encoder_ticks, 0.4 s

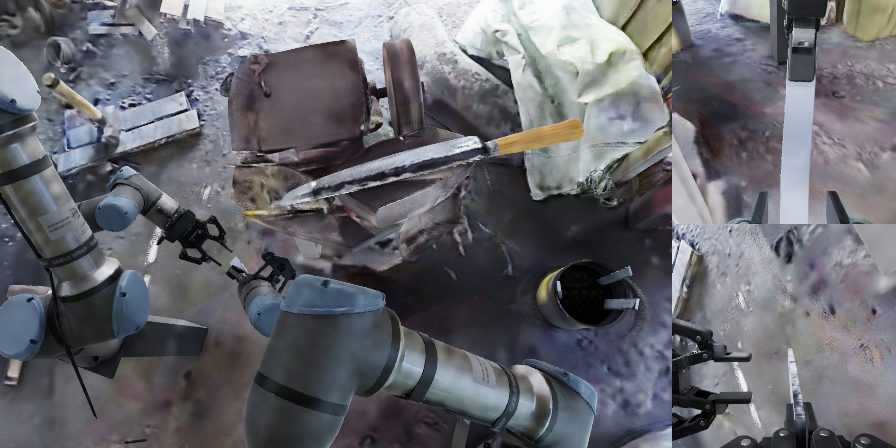R joints -3 -143 -114 21 79 105, 219 201 309, 22 54 -81, -30 -75 -59, 8. L joints -59 -138 -143 -36 61 154, 256 296 265, -29 -75 -59, -94 34 2, 42. Camera 162 -217 1431, 21 21 -96, 30 -95 -14
2014,419,756,2289,2946,3242,8,1382,474,424,1634,2738,3799,42

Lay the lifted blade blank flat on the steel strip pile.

2014,419,756,2289,2946,3242,0,1368,441,417,1681,2724,3794,42
